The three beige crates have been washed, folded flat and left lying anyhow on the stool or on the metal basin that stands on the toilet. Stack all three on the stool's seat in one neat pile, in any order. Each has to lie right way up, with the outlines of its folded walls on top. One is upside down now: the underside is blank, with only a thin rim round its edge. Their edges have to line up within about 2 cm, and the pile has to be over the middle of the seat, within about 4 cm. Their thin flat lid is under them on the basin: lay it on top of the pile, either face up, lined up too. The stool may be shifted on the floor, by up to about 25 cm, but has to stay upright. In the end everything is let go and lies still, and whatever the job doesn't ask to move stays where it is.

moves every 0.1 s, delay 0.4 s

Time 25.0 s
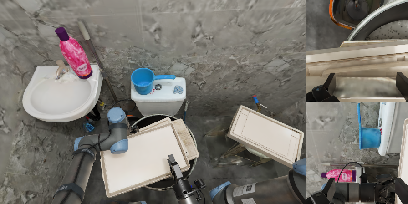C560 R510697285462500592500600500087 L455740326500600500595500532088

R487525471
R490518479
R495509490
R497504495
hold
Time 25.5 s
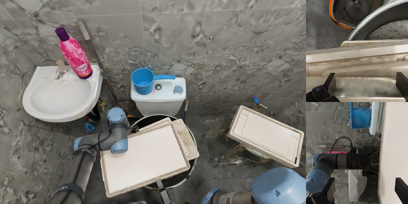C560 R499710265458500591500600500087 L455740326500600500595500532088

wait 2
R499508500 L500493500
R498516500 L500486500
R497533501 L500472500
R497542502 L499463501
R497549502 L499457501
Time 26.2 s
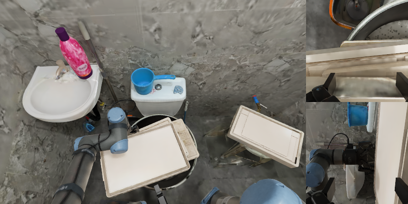C560 R497713261458500591500600500087 L455740326500600500595500532088

R497548502 L500458501
R497537502 L500468501
R498527502 L500476501
R499512501 L499488500
R500506500 L499494500
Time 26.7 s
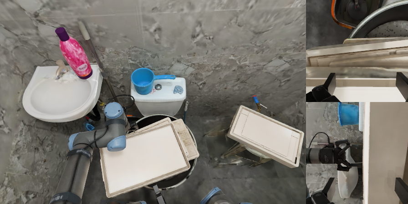C560 R495729261458500591500600500087 L455727325500600499595500532088

hold
hold
hold
R497499507 L500490503
R494497514 L501482506499501500500
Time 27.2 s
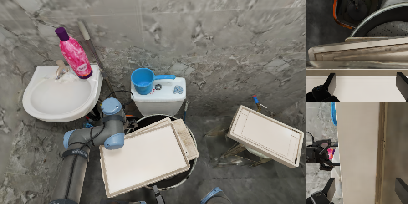C560 R495738262458500591500600500087 L455719326500600500595500532088

R491495523 L503464512498501500500
R489493525500499500500 L504455515496501500500
R490494524 L504440520495501500500
R491494520 L505434522495501500500
R496496511500500501460 L505429524495501500500
R498497505500500501460 L506430523495501500500
R500499500500500500460 L505438520495501500500
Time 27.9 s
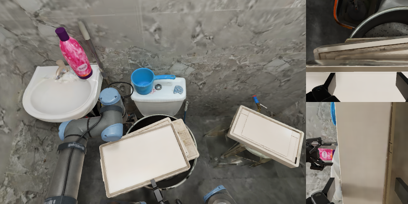C560 R491736269457500590500600500087 L456706330500600496595501531088

R500499500500500500460 L505446518496501500500
R500499500500500500460 L503462513497501500500
R500499500500500500460 L502471510
R499500500500500500460 L501486504
L501493502
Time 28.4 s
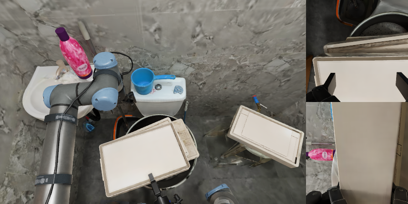C560 R490735273457500590500600500059 L458676340500599489595503530088

hold
hold
hold
hold
R501493501
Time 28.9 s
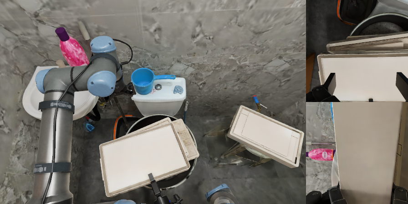C560 R490735273457500590500600500059 L458666343500599487596504529088

R501486501
R502475503
R502470504
R502472504
R501478502
R500489501
R500494500
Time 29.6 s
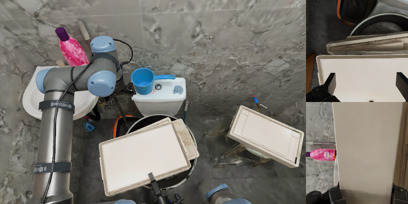C560 R490729274457500590500600500059 L458666343500599487596504529088

hold
hold
hold
hold
R503492502
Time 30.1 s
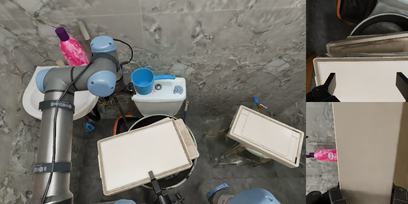C560 R491722275457500590500600500059 L458666343500599487596504529088

R506484505
R515467512
R521457517
R535449526500501500490
R543450532500502500490
R553455539500503500490
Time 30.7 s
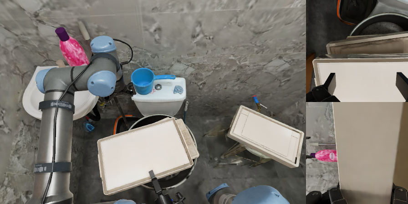C560 R492717276456500590500600500059 L458666343500599487596504529088

R555461540500504500490
R558466542500504500490
R559466542500504500490
R560468542498504499490
R561469540495504499490
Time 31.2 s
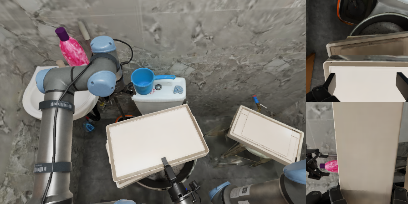C560 R511696291459500591500600499059 L458666343500599487596504529088

R565476537487504497490
R569481534481504496490
R572489529472504494490
R574494527468504492490
R575498523463503491490
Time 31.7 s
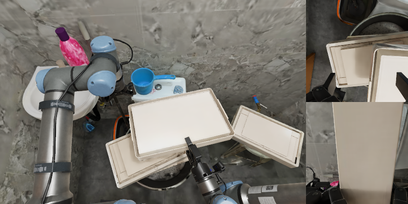C560 R536683308465505593502600496059 L458666343500599487596504529088

R574500522462503490490
R575499520461503490490
R574500520461503490490
R575499520461503490490
R574499521461503490490
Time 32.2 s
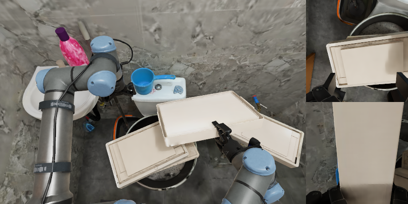C560 R572679322474556579514583446059 L458666343500599487596504529088

R575500520463496488490
R575502518464490487490
R564506513473473488490
R551508510481461490490
R534510504492449494490
